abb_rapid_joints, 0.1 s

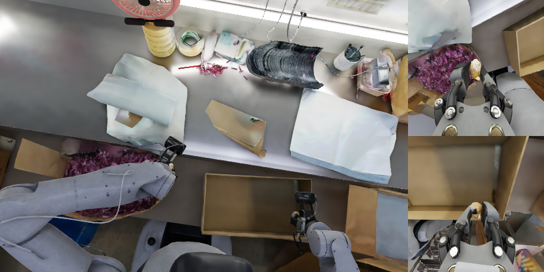R joints 14 24 -16 -137 -9 18 71, 245 -394 35, 22 3 -97, 12 -99 -1, 21. L joints 130 48 -141 -126 -44 42 -46, 337 146 121, 17 -4 -98, -35 -94 -3, 18. Camera 300 59 1071, 19 -3 -98, 16 -98 6
T_ROB_R: MoveAbsJ [14.4,24.1,-16.3,-136.7,-9.2,17.7,70.8], vmax, fine, tool0;
T_ROB_R: g_MoveTo 21.0;
T_ROB_L: MoveAbsJ [130.1,48.2,-140.6,-125.5,-44.1,42.3,-45.7], vmax, fine, tool0;
T_ROB_L: g_MoveTo 18.3;

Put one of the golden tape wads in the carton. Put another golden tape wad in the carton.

T_ROB_R: MoveAbsJ [9.0,23.8,-19.6,-134.0,-11.0,16.6,63.4], vmax, fine, tool0;
T_ROB_R: g_MoveTo 0.0;
T_ROB_L: MoveAbsJ [132.2,53.3,-144.8,-125.8,-46.5,43.2,-44.3], vmax, fine, tool0;
T_ROB_L: g_MoveTo 0.0;
